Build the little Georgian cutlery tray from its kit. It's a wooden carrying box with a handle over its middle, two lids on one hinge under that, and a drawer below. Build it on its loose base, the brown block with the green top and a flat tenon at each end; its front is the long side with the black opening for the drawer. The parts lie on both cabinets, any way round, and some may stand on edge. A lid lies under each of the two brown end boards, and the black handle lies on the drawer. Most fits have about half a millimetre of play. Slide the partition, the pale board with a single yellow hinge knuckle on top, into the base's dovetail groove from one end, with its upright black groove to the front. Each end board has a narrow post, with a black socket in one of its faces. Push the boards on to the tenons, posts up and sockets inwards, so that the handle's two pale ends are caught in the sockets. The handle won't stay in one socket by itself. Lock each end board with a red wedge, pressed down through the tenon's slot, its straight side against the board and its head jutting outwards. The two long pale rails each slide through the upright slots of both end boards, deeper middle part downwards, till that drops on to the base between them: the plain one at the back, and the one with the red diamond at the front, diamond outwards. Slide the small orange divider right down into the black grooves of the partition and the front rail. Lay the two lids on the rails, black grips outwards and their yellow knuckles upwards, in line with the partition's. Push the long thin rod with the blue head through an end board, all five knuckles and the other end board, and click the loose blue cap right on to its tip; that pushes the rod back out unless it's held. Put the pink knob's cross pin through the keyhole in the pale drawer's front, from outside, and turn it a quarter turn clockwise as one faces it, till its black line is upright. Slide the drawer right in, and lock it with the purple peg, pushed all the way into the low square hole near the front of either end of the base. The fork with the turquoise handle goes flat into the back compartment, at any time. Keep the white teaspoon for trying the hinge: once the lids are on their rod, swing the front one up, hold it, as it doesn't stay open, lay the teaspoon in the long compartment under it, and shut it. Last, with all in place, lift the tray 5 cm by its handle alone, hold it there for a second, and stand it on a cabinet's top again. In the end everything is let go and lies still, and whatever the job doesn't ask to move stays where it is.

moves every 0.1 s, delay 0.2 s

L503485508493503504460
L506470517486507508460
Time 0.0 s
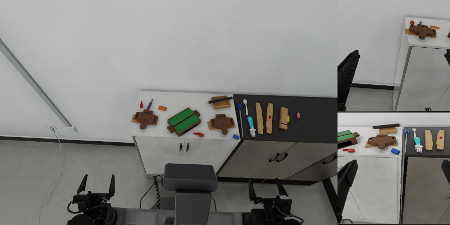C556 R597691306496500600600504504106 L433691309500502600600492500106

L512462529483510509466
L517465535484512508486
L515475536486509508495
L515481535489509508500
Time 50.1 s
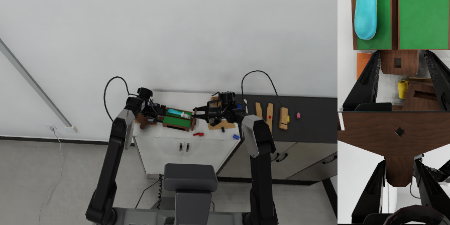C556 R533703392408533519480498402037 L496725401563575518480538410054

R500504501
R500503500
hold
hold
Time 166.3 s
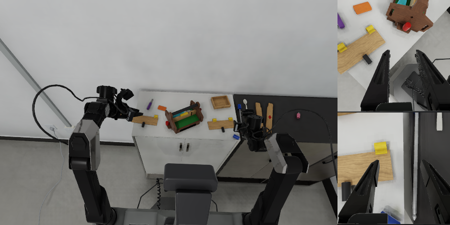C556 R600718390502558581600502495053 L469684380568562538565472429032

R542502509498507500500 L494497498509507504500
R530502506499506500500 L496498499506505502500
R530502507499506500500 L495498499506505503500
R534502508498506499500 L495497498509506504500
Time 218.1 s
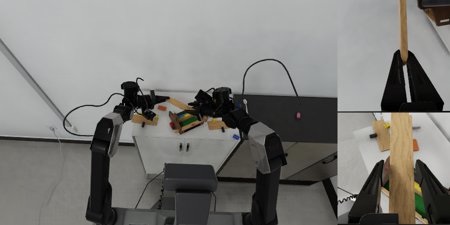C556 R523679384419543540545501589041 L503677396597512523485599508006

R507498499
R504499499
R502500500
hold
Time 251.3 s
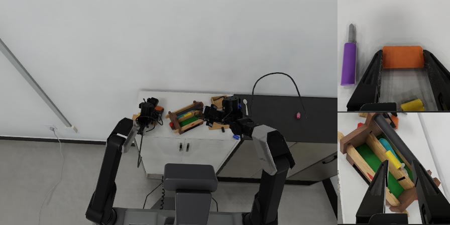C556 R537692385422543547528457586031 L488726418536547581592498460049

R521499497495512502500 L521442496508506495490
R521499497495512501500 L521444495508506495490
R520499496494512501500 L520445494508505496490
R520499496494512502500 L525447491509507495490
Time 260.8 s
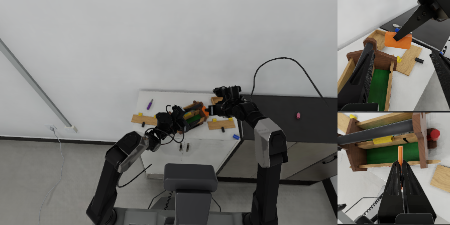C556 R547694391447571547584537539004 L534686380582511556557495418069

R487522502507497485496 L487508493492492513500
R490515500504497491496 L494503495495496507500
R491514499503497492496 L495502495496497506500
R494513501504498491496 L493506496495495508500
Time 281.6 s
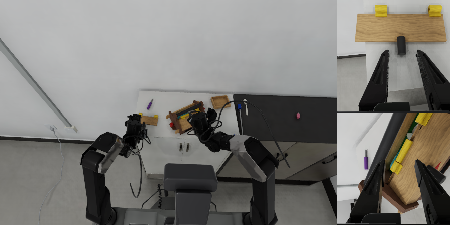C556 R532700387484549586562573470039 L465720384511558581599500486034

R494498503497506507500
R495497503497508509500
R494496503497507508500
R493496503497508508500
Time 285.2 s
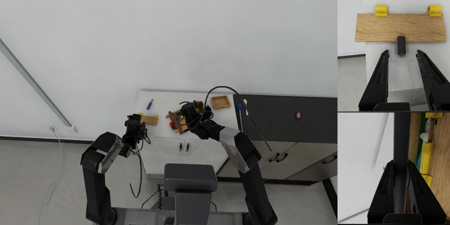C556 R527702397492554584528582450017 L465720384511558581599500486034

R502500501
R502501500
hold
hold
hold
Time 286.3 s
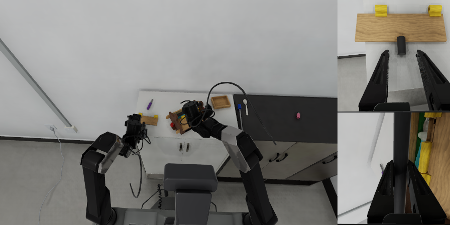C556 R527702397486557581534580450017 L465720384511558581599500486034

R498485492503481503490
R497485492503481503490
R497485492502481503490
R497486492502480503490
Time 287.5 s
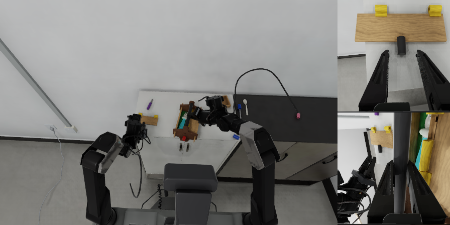C556 R527702387431558544558580485017 L465720384511558581599500486034

R495492498503488503490
R495494501503495503490
R495497500503497502490
R495499499503497501490
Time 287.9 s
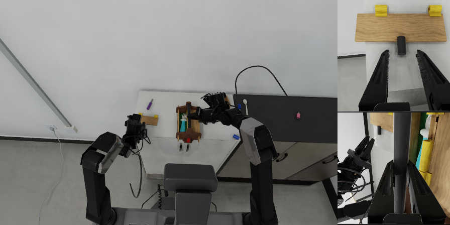C556 R527702385422557527558581499017 L465720384511558581599500486034

R495502499502498501490
R496504499
R496502499
R496500499
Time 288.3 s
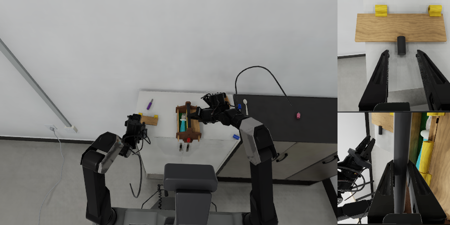C556 R526702386421555527557582501017 L465720384511558581599500486034

R496499498
R496499498
R496499498
R497500499
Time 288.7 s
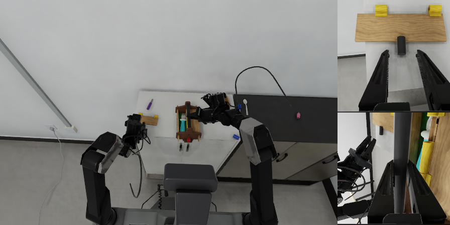C556 R526702386421554528557582502017 L465720384511558581599500486034

R499500499
R499499499
hold
hold
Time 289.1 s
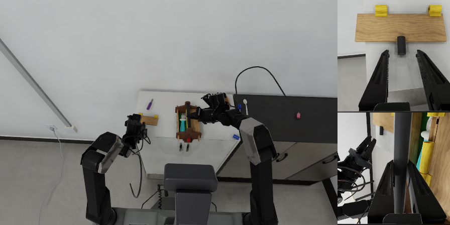C556 R526702386421554528557582502017 L465720384511558581599500486034

L501508505504501499500
L502513508506501499500
L501521506504501500500
L500517503
L500511505501500500500
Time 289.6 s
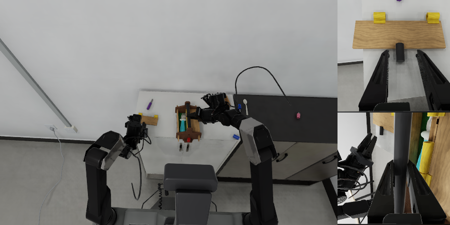C556 R526702386420554528557582502017 L466721386513552585599499485034

L500508506
L500507506
L500507506501500500500
L501506506
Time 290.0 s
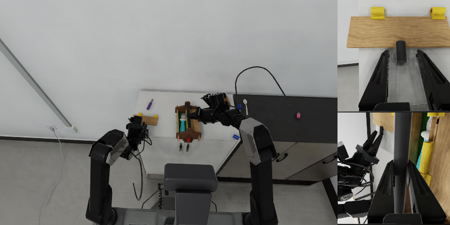C556 R526702386421554528557582503017 L466725388513551585599499486034

L501507506
L500505505
L500502504501501500466
L500500502501501500466
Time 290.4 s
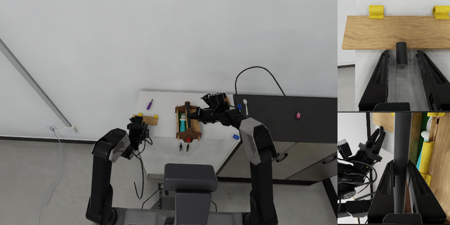C556 R526702386421554528557582503017 L467728390513550586599499486034

L499501501500500500480
L499501501500500500488
L499501500500500500488
L499501500500500500488
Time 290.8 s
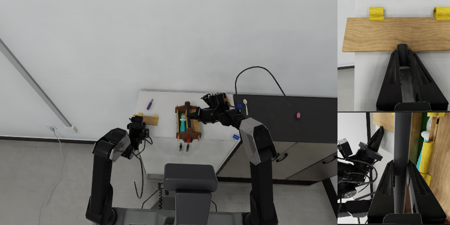C556 R526702386421554528557582503017 L467728390513549586599499485012

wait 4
L502484500500502500490
L504468500500505500490
L509465501502511501490
L513468503505516500490
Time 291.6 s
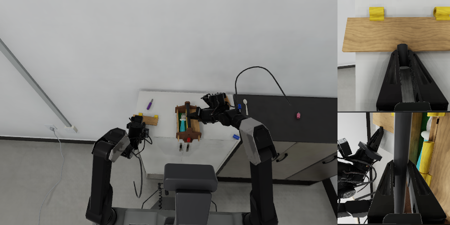C556 R526702386421554528557582503017 L467726390515551585599499483012

L514481502504518501490
L513488501503518502490
L514487501503518501490
L514485502503518501490
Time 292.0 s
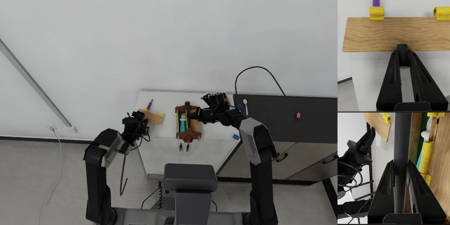C556 R526702386421554528557582503017 L473717390534548581592502460012

L513486502503517501490
L514487502503517501490
L514487502502518501490
L514486502502518501490
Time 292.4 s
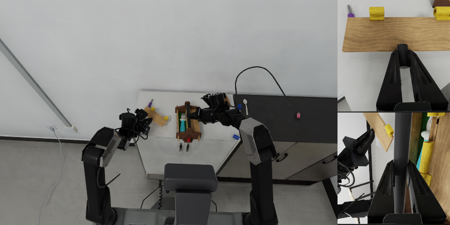C556 R526702386421554528557582503017 L479714389553547570578505438012

L513486503503518501490
L514488502503518501490
L514488502502518502490
L514487502502518502490
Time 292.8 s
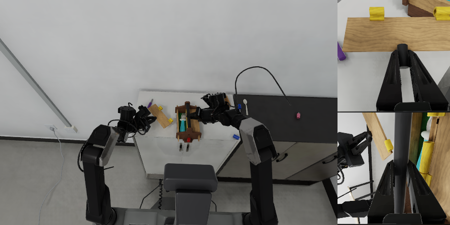C556 R526702386421554528557582503017 L485709388569546555558509419012

L515486502503518501490
L514487502503518501490
L515488501502518501490
L516488501502518501490
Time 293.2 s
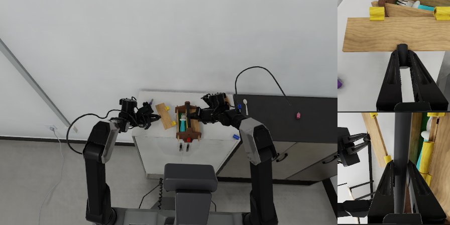C556 R526702386421554528557582503017 L490706388581547536534513407012

L518488501502519501490
L519490501502519501490
L514493502501511501490
L512499501500504500490
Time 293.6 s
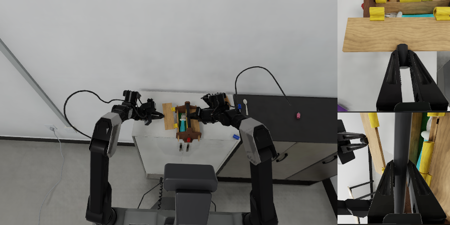C556 R526702386421554528557582503017 L495702387586548516509516402012

L511504499
L512505499
L510505498
L509505499
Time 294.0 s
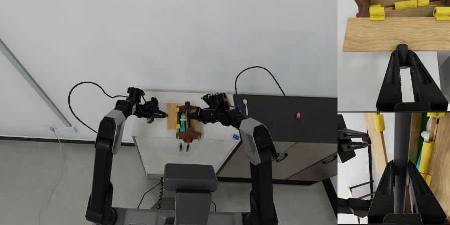C556 R526702386421554528557582503017 L499703388587548510502517401012

L508505499500501501490
L509505498
L509504498
L506501499
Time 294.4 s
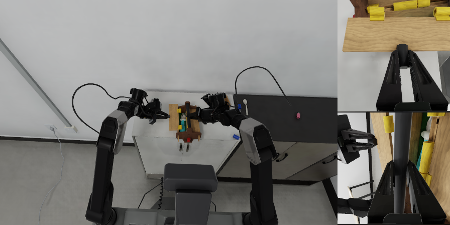C556 R526702386421554528557582503017 L502705388587548510502517401012

L504500499
L502499499
L502499499
L502499499
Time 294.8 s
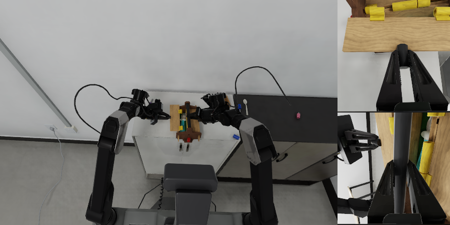C556 R526702386421554528557582503017 L503706388587548509501517401012

L503499499
L502499499
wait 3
L503501498
L505503496
L507504494
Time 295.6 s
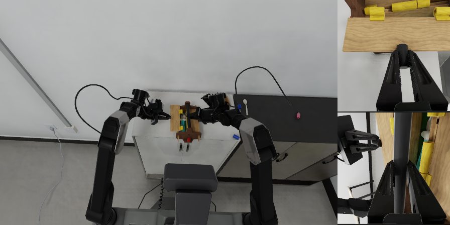C556 R526702386421554528557582503017 L503706387587548509501517401012

L506503494
L505503496497501499490
L503504499494501499490
L502503501492500499490
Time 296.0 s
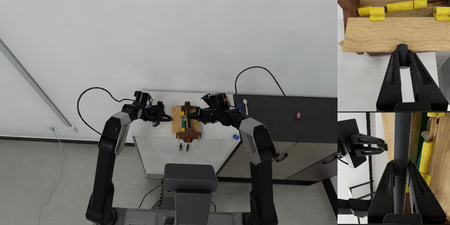C556 R526702386421554528557582503017 L505708386587549509501516401012

L501505501491500499490
L502504501492500499490
L502504502492500499490
L506502502495500499490
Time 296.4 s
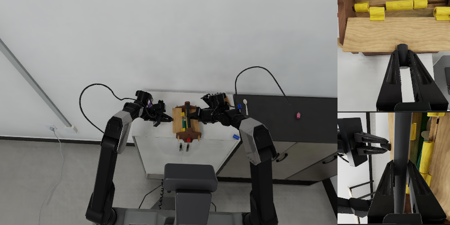C556 R526702386421554528557582503017 L506709386587549504501506400012

L509500502
L508499501
L507499501
L507499501
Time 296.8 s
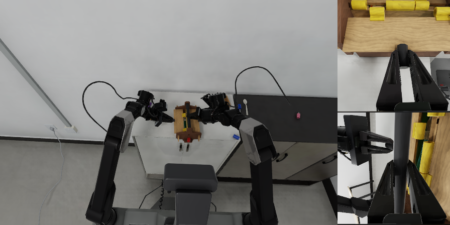C556 R526702386421554528557582503017 L508711386587549501502499400012

L508499501
L506501501
L504504500
L502503500
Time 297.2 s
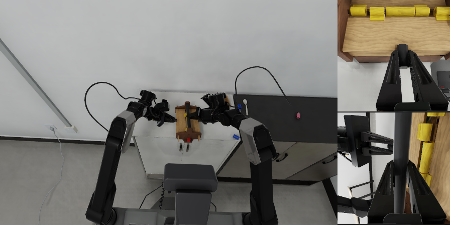C556 R526702386421554528557582503017 L511711386587549501501499400012

L501502500
hold
hold
L500500500500500501515
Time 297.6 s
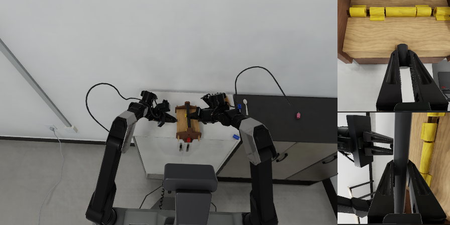C556 R526702386421554528557582503017 L512711386588548501501500400012

L500500500500500501515
L501500500500500500513
hold
hold
hold
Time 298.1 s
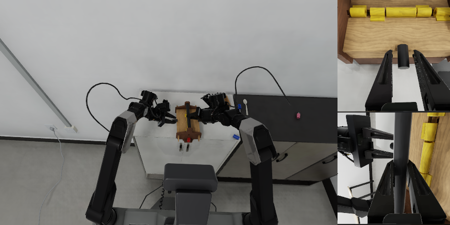C556 R526702386421554528557582503017 L512711386587549501501500400026

hold
L489491499501500500500
L477480499503501500500
L479480501
R499491500 L479479503510499503500
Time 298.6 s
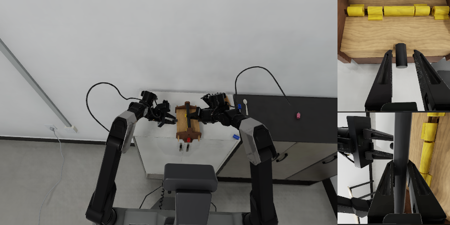C556 R526702386421554528557582503017 L511711385587549500500500400027

R499481500500502500490 L480481499516501507500
R499484500500509501490 L479479497518502508517
R498485501501515502490 L479476498519502507517
R498485500503517502490 L478479498519501508510
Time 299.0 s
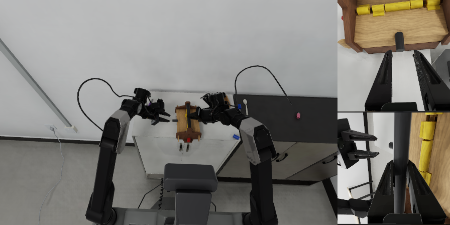C556 R526702385422556527559581500017 L504705385585553505498512401027

R498485500503517502490 L479480497519501508500
R498485499503517502490 L480479497519502508500
R498485500504517502490 L480478497519502508500
R497485500504517503490 L480479497519502507500
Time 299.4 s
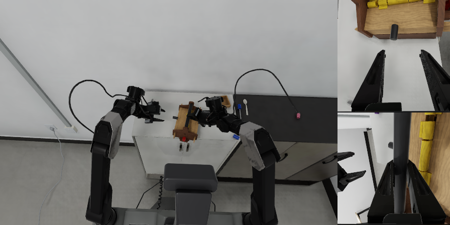C556 R526702386433558546558580483017 L496697384579559518491540409043

R497485501504517503490 L480479497519502507500
R497485501504517503490 L479480497519501508500
R497485502504517502490 L479479497519501508500
R496486502504516502490 L480479497519502507500
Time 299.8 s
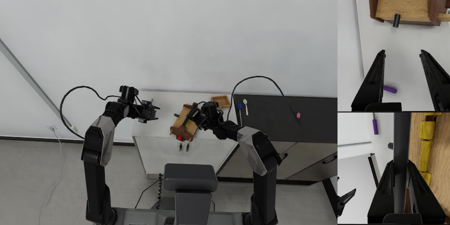C556 R527702386447558562552580470017 L489689383574560531482561423043

R495486502504514502490 L482482498516501507500
R495486503504510503490 L486487498512500505500
R496486504504512503490 L492493499506500502500
R497486505504516503490 L495497500
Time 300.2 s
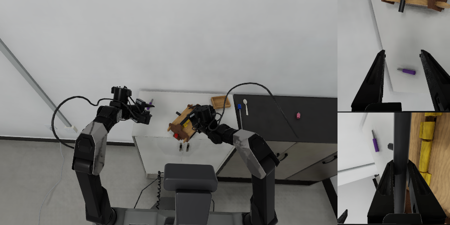C556 R527702386463558572546579460017 L483683382570558543474576440043

R496486504504518503490 L497499501
R495486504504517503490 L497499501
R495486504504517502490 L497499501
R495486505504518502490 L497499501
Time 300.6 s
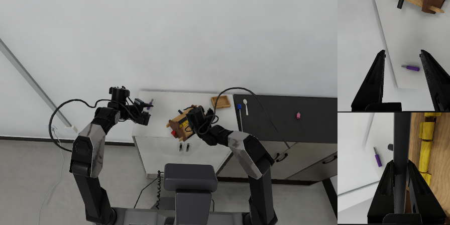C556 R527702387480558579536579451017 L482681381569557545474577442043

R495486505504518503490 L498500501
R495486505504517503490
R496488505504517503490
R497488505504518503490
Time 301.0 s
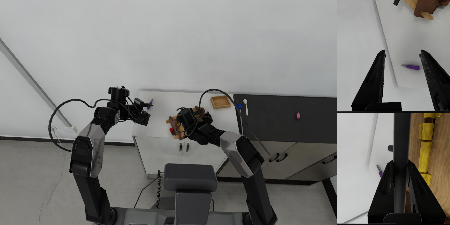C556 R527702387501558582524579444016 L481681382569557545474578443043

R496492505504512502490
R495495505504505502490
R497497504504502502490
R500500503503501502490
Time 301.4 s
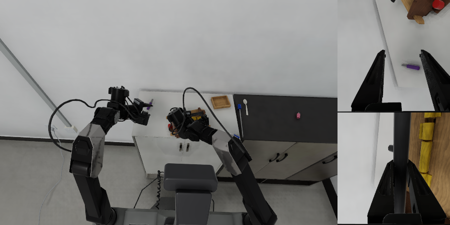C556 R527702388516557581514580441017 L481681382569557545474578443043

R500503502
R501503501
R501502501
R501501501
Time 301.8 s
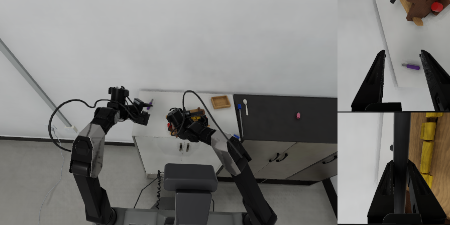C556 R526702389516554583512582444017 L481681382569557545474578443043

hold
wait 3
R501501501500501501518 L512491498504501502500
R500501501500501501518 L524481497508501503500
R500500500500500500515 L526480495508502502500
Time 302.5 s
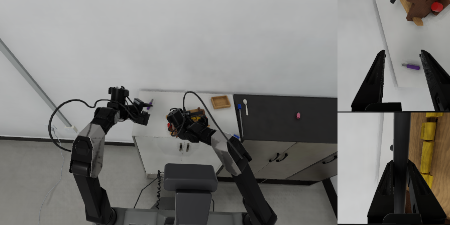C556 R526702389516554583511582444018 L481681382568557546473578443043

R499490485500499498500 L528476494509503502500
R498480471500498498500 L531476495510502504500
R511475476499494494500 L536474494511503504500
R524475488498490490500 L535475493510503503500
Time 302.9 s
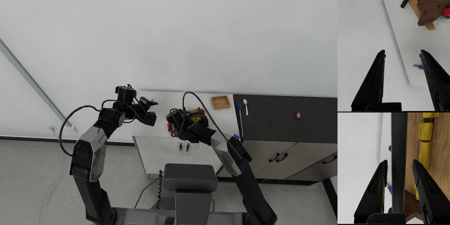C556 R527701387517554582512582444033 L489675381566555551469582452043

R529482498498493492500 L525482495507502502500
R534487503498494492500 L514490496504502501500
R537491505498491489500 L505497498
R531494505499495493500 L502499499
